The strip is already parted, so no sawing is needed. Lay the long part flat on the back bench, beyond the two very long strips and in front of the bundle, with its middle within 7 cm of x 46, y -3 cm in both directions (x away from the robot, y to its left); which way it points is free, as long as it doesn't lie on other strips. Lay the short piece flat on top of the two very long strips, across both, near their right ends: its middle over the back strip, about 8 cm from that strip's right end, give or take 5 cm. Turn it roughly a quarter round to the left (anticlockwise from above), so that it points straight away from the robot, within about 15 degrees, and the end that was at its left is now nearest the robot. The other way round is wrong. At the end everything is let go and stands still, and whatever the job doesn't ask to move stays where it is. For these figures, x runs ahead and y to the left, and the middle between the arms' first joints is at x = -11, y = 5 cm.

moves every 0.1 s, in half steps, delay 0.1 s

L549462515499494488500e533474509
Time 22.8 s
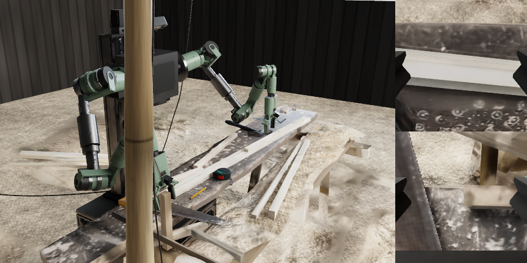C520 R476692582521597487443501418078e416673601 L604688771501600499446500416077e577665808

R502496496 L627388549499484467500e586424534
R502496496 L637370560497482463500e590412541
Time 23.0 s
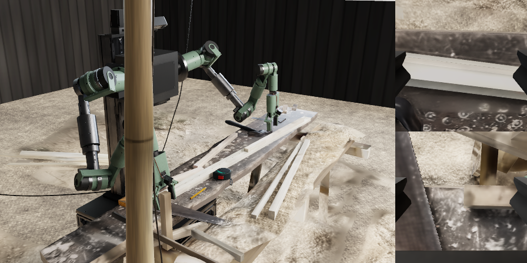C520 R476692582521597487443501418078e416673601 L612681774508600499449503414077e582660810

R502496496 L563434532498490482500e542456523
L508488509
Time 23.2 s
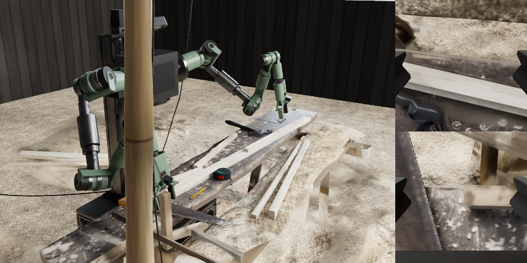C520 R476692582521597487443501418078e416673601 L625668779520598499456508411077e590652813

L497502502
L497504502
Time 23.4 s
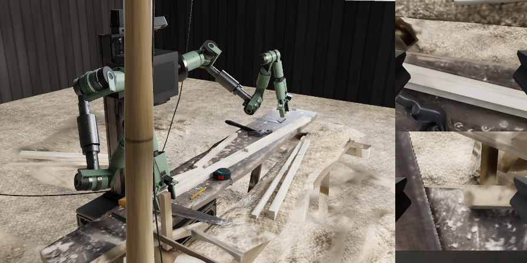C520 R476692582521597487443501418078e416673601 L626667780521598498456508411077e591652814

L496504501
L496504501
L497502502
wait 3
R509502506500496500500e504500502
R537504526502488496500e516502509
R575506554503476491500e530504516
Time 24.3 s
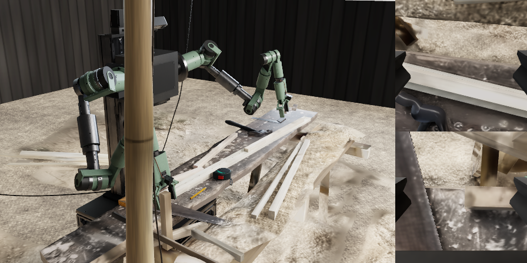C520 R478692583522597487445501417078e417673601 L625668780521598498456508411077e591652814

R609508583504466488500e546504525
R633506615505456487500e560502532
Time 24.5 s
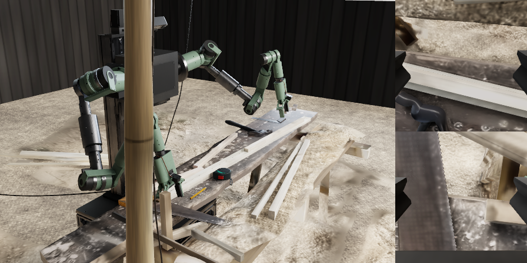C520 R487693589527596491454504411078e420674603 L625668780521598498456508411077e591652814

R651500649507448481500e571500537
R658492685507442478500e578496544
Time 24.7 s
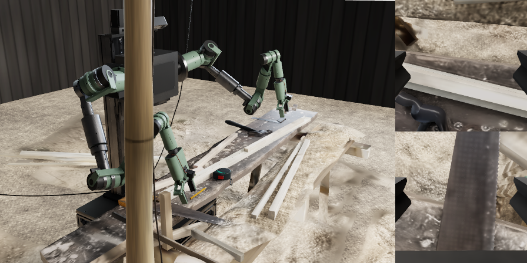C520 R502694603533594498471509405078e427674607 L625668780521598498456508411077e591652814

R651486717507438478500e586490548
R637478743509436477500e588484552
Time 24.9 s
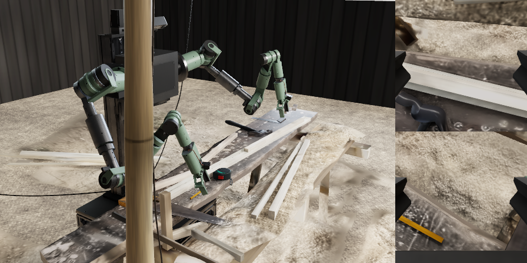C520 R519693624540591509494513401078e435673612 L625668780521598498456508411077e591652814

R613474764509434477500e587478555
R583474777507434478500e586474556
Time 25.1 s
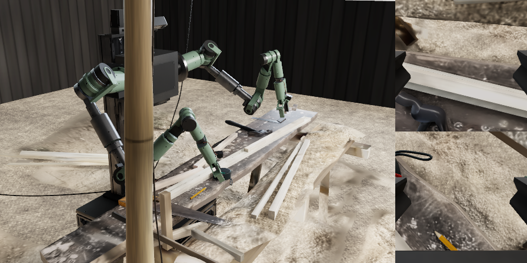C520 R533691651544587523519516403078e444671617 L625668780521598498456508411077e591652814

R552476774505436479500e582468558
R522484765504440481500e575466558
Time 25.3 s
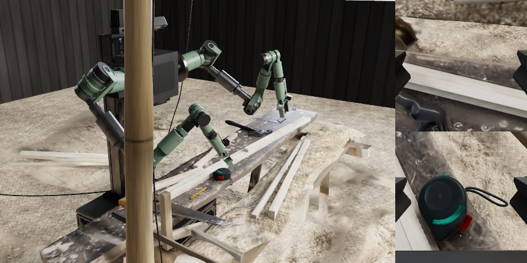C520 R541689681543583535544515411078e453669623 L625668780521598498456508411077e591652814

R499492742502446482500e570462554
R480502714500452486500e562460550
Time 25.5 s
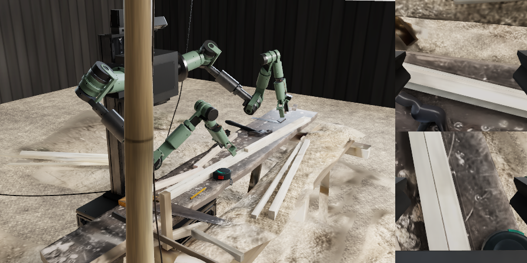C520 R543687715539579548567512426078e463664631 L625668780521598498456508411077e591652814

R470512682498458487500e556460547
R466518650497464488500e546464544
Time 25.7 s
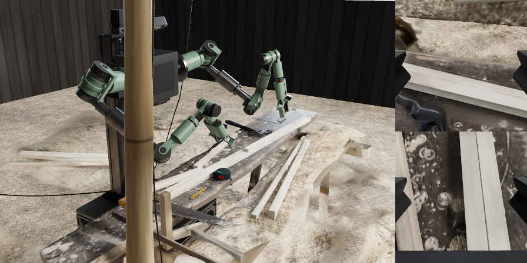C520 R540688731536577552576509435078e468661635 L625668780521598498456508411077e591652814

R465522620496470491500e538466539
R471520589496476493500e530472530
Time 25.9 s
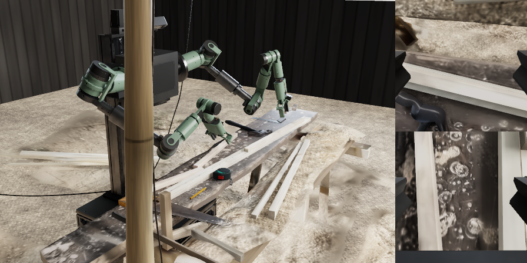C520 R537690746532577556584505445078e472657639 L625668780521598498456508411077e591652814

R478516561497484495500e522478522
R486510533498492497500e512488511
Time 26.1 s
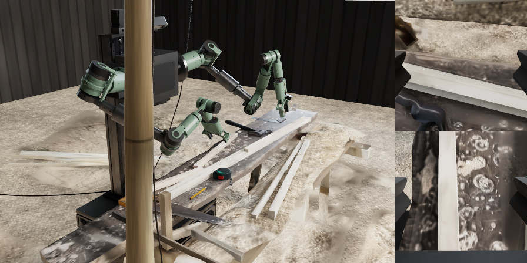C520 R534693755529577557588502452078e475654642 L625668780521598498456508411077e591652814

R496504512e503496505
hold
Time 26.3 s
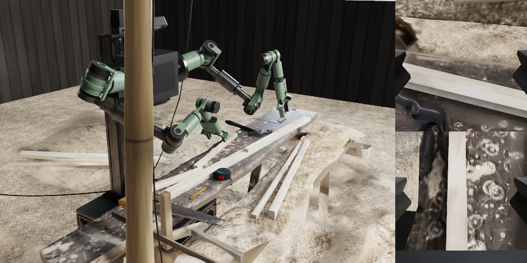C520 R533693758529577557589501454078e476653643 L625668780521598498456508411077e591652814

hold
hold
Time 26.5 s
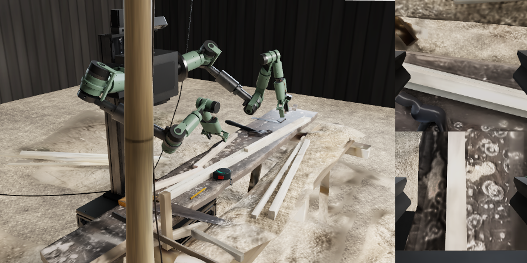C520 R533694758529577557589501454078e476653643 L625668780521598498456508411077e591652814

hold
R498512501500498500476
R497524502502498499476
R497520502503500501483e475530512
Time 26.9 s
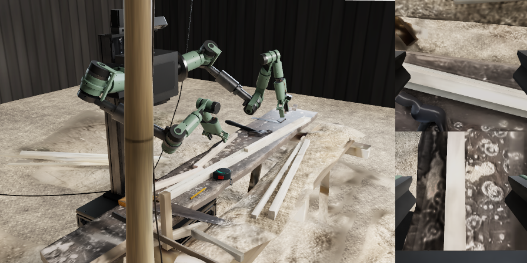C520 R533695758529577558589500455062e476654643 L625668780521598498456508411077e591652814

R496522501501500502496e471530517
R495526503
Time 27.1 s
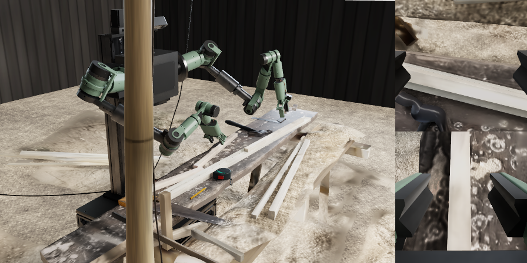C520 R532697758528576558590501455049e473657644 L625668780521598498456508411077e591652814

R495522503
R498522501
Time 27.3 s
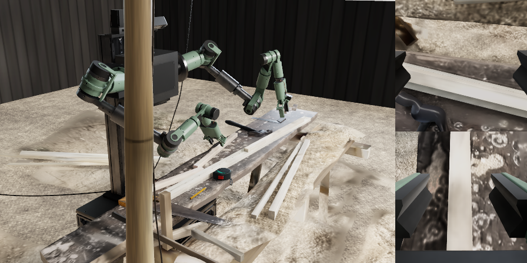C520 R532700759528576558589502455049e471659645 L625668780521598498456508411077e591652814

R500526500
R500524500e482516509
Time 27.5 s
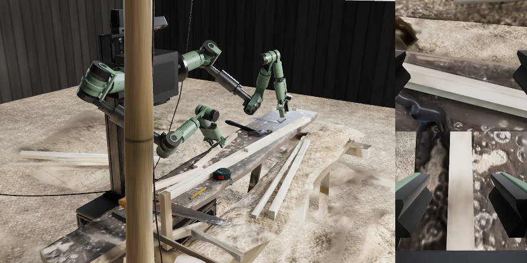C520 R532702759528576558589502455049e470660645 L625668780521598498456508411077e591652814

R500520500e483516511
R498516501
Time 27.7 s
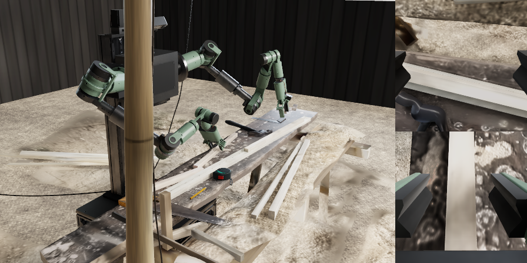C520 R531705758528577558590501456049e468661646 L625668780521598498456508411077e591652814

R500510500
R498504501500500500460
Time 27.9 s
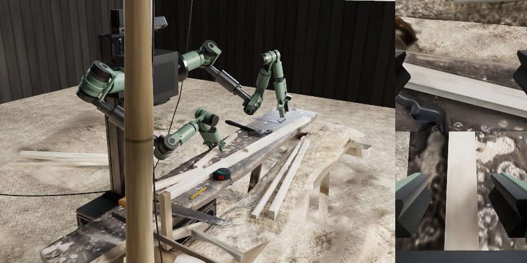C520 R531706758527577558589502455049e468662646 L625668780521598498456508411077e591652814

R498500501500500500460
R500500500500500500464
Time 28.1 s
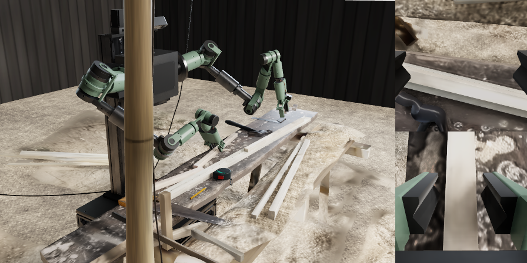C520 R532707759528576558589502455030e467662646 L625668780521598498456508411077e591652814

R500500500500500500478
R500500500499500498478
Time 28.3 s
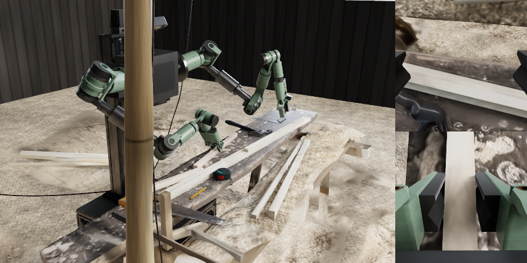C520 R531707759528577558589502455023e467662646 L625668780521598498456508411077e591652814

R500500500500500500478
R500472500
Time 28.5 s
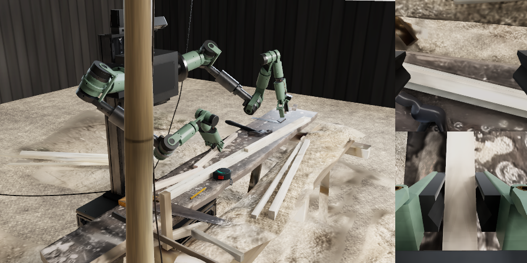C520 R532707758528577558589501455023e467662646 L625668780521598498456508411077e591652814

R500444500
R513436465499502498490
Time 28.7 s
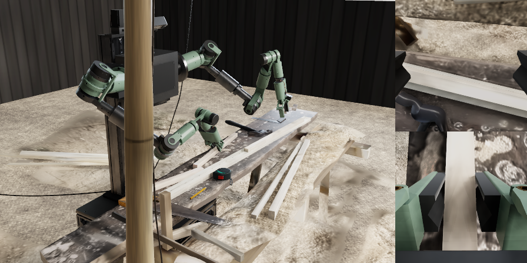C520 R531704758528577557589502455023e468661646 L625668780521598498456508411077e591652814

R524438431499504498490
R527440419500506500490
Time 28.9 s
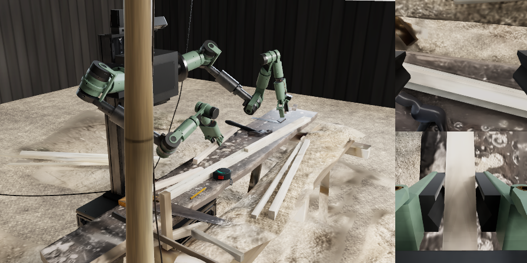C520 R532696755528576558589502455023e471659643 L625668780521598498456508411077e591652814

R528442416500508500490e504490459
R516466453e498500482
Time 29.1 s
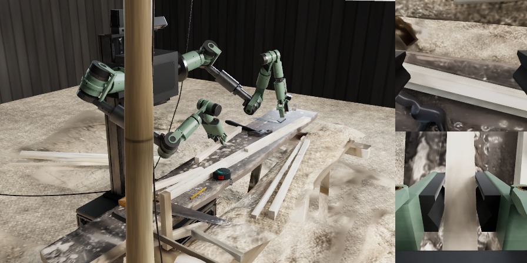C520 R536690745530577556588501452023e472657638 L625668780521598498456508411077e591652814

R507492488
hold
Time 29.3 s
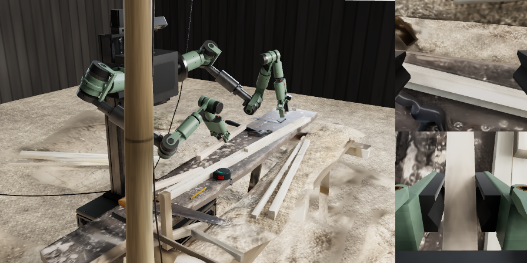C520 R538687740531577556587501450023e472657636 L625668780521598498456508411077e591652814

hold
hold
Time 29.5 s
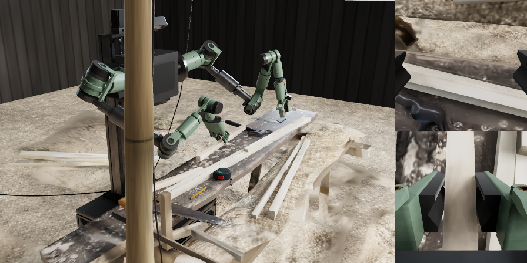C520 R538688740531577556587501451023e472657636 L625668780521598498456508411077e591652814

hold
R506500491e501500497
R530500465497502499490e500498493
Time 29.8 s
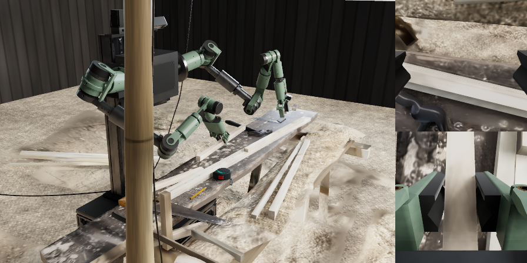C520 R538687741531577556587501451023e472657636 L625668780521598498456508411077e591652814

R558502432494504499490e501498487
R580504400493506497490e497496478
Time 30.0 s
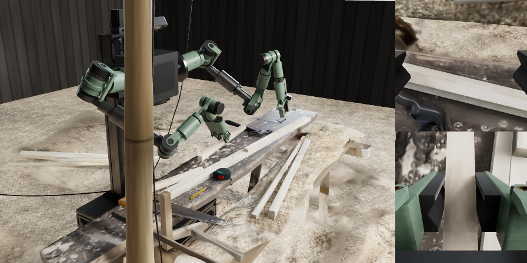C520 R541687737531577556587500451023e472656635 L625668780521598498456508411077e591652814

R590504372494508499490e497496471
R588510347494508502490e497494466
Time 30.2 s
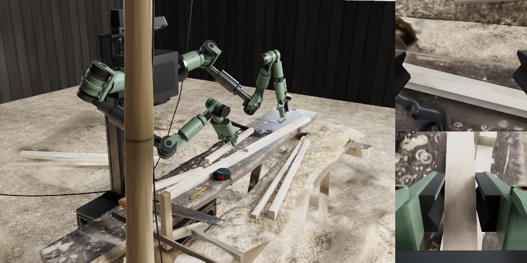C520 R550687725533578553586498450023e472656633 L625668780521598498456508411077e591652814

R581514330494508502490e494494463
R566516323497504502490e492494460
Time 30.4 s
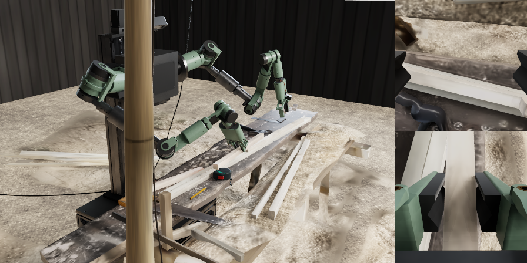C520 R560688708534579551585496448023e472655629 L625668780521598498456508411077e591652814

R548520321e493492457
R531522327503502505490e493490457
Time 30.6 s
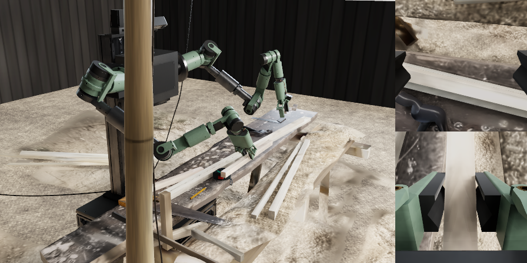C520 R567690689534580549585496448023e471654625 L625668780521598498456508411077e591652814

R516520345505500504490e493488461
R502518364507498503490e492490462
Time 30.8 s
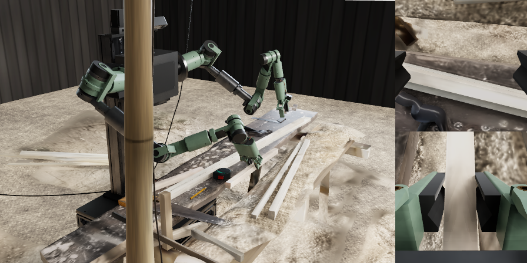C520 R571694666533580550585498448023e470653620 L625668780521598498456508411077e591652814

R493514386508498502490e492490467
R490510413507498500490e493492471
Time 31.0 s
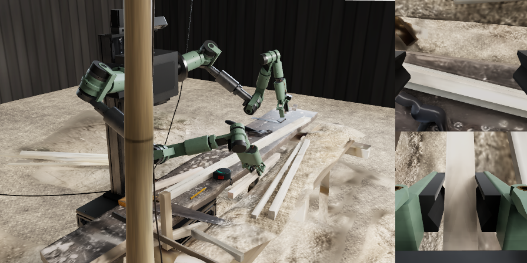C520 R570695657532579552586499449023e469652617 L625668780521598498456508411077e591652814

R490508439507498500490e495494479
R494504466e497496488
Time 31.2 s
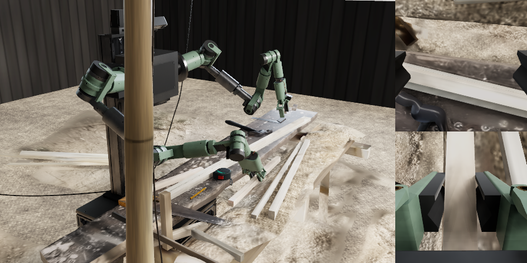C520 R569696647532578554586500449023e469652614 L625668780521598498456508411077e591652814

R498502487e499498496
R498500497
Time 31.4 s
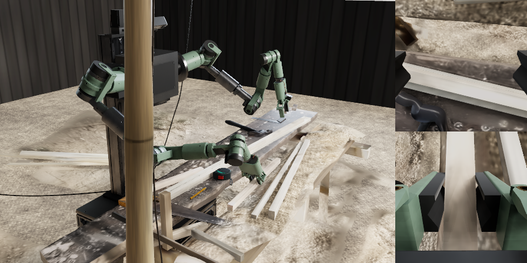C520 R568697644531577555586502449023e468651612 L625668780521598498456508411077e591652814

hold
hold
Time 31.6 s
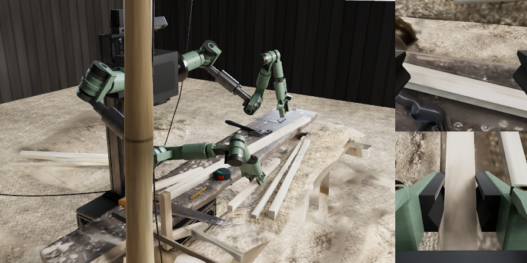C520 R568697644531577555586501449023e468651612 L625668780521598498456508411077e591652814

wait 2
R500512500
R501524502499498498490
R501528502
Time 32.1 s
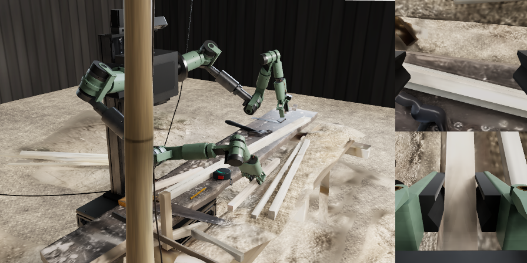C520 R568698644531577555587500450023e468652613 L625668780521598498456508411077e591652814

R500522500
R500518500
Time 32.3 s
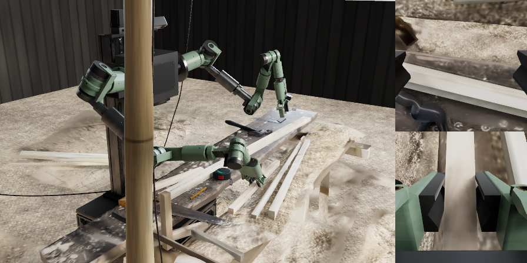C520 R568700644531577556587501450023e468652613 L625668780521598498456508411077e591652814

R498522501
R498520501
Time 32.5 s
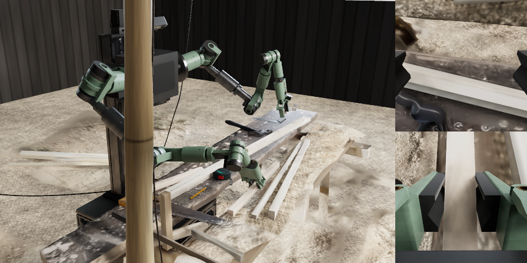C520 R568703644532577555587500450023e467653613 L625668780521598498456508411077e591652814

R500514500
R500508500
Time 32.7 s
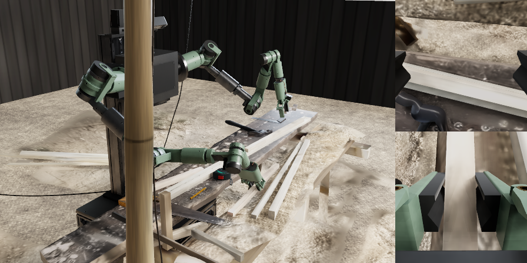C520 R568704644531577556587501450023e467653613 L625668780521598498456508411077e591652814

R500506500
R500504500500500500519
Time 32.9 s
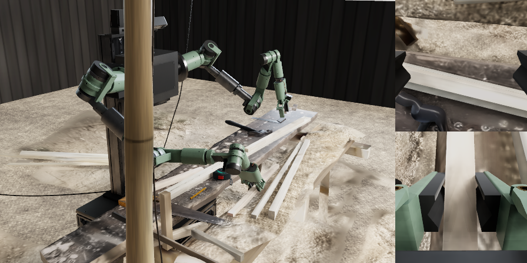C520 R568705644531577556587501450023e467653614 L625668780521598498456508411077e591652814

R500500500500500500519
R500500500500500500518
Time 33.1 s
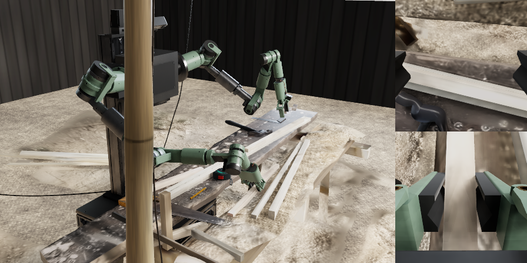C520 R568705644532577556587501450029e467653614 L625668780521598498456508411077e591652814

R500500500500500500506
hold
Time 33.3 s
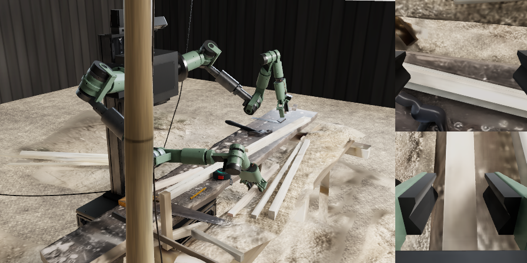C520 R568705644532577556587501450040e467653614 L625668780521598498456508411077e591652814

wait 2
R500478500
R500456500
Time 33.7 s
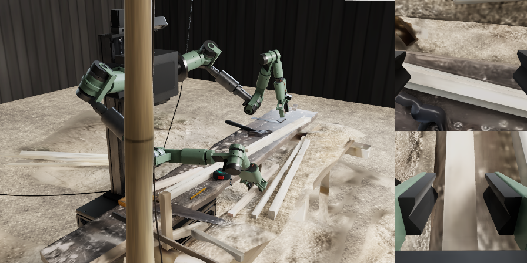C520 R568705644531577556587501450040e467653614 L625668780521598498456508411077e591652814

R484436516500500500526
R468422531500500500526
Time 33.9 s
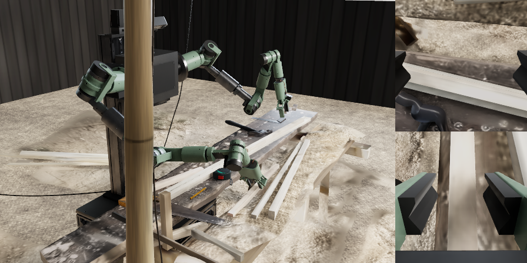C520 R568699646531577556587501450044e467653613 L625668780521598498456508411077e591652814

R477454520500498500519
R493492504e502502511
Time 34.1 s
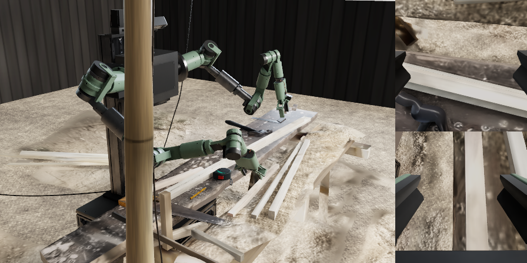C520 R565691649531577556587501451064e467653614 L625668780521598498456508411077e591652814

Re502502511
hold
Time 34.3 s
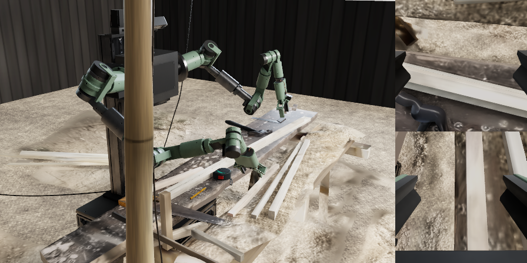C520 R565690648532577556587500450066e467653614 L625668780521598498456508411077e591652814

hold
hold
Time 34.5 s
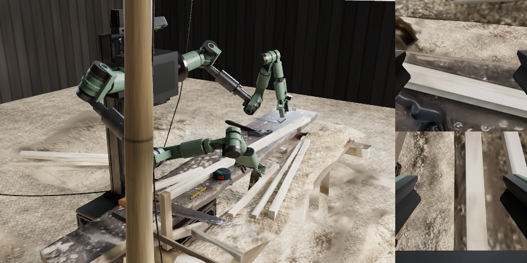C520 R565690648532576556587500450066e467654614 L625668780521598498456508411077e591652814

R498500501e498502501
R493498507499502503500e498502501
R483494514497502507500e498504501
R476490521496502508500e496504501
